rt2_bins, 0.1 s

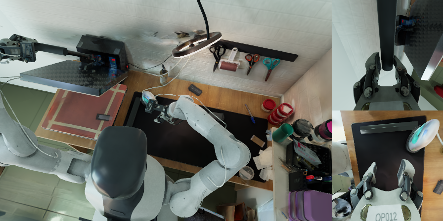R 387 -10 160, 3 58 -81, 100 -7 -1, 61. L 381 486 593, 79 -25 -55, -58 -3 -81, 35. Camera -55 -176 1234, 41 11 -91, 25 -97 0

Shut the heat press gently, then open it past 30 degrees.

0 128 128 128 128 128 128 133 128 128 128 128 128 128 255
